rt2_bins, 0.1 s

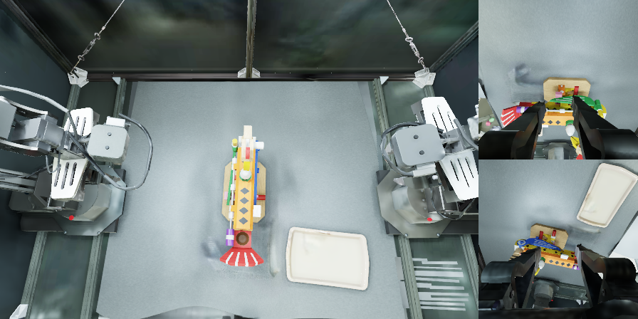R 1 -240 363, 2 31 -95, -98 -18 -8, 42. L 3 272 314, -1 -31 -95, 100 -1 -1, 25. Camera -146 29 828, 32 1 -95, 1 -100 0

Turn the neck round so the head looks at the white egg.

0 127 126 124 128 129 124 73 128 128 128 128 128 128 144
